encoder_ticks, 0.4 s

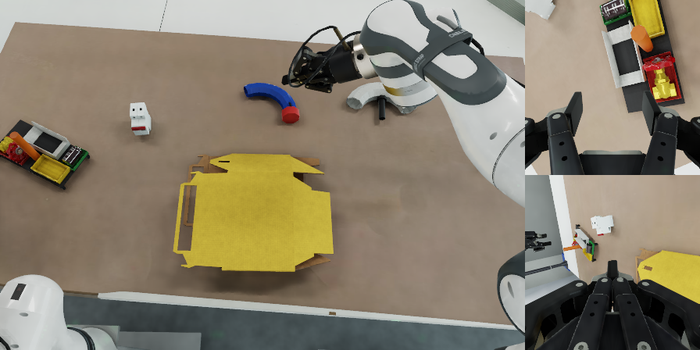R joints 10 8 11 -109 63 127 -8, 578 -24 259, 8 81 -58, -6 -57 -82, 0. L joints 83 18 -57 -100 -10 101 163, 514 659 197, 6 -43 -90, -75 58 -33, 61. Camera 8 1 965, 43 2 -90, 7 -100 2
2158,2135,2175,811,2760,3489,1952,0,2995,2252,1397,910,1930,3194,3902,61

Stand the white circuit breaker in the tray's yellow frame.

2158,2135,2175,811,2760,3489,1952,0,3516,2293,783,649,2045,3440,3916,61
